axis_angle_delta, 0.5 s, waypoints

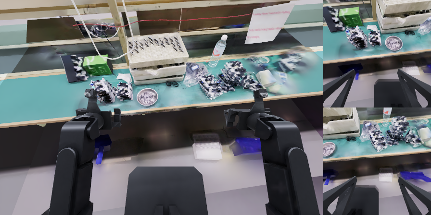R 445 -283 209, 70 1 -71, 0 -100 -1, 99. L 448 247 214, 72 1 -70, 0 -100 -1, 99. Base. Camera 219 24 647, 50 1 -87, 0 -100 -1

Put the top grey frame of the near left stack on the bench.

right position: 0.0 0.0 0.0
left position: 0.0 0.0 0.0; rotation: 0.29 -0.95 -0.12 0.1; gripper: 9.9
base: 2.4 0.3 -0.7
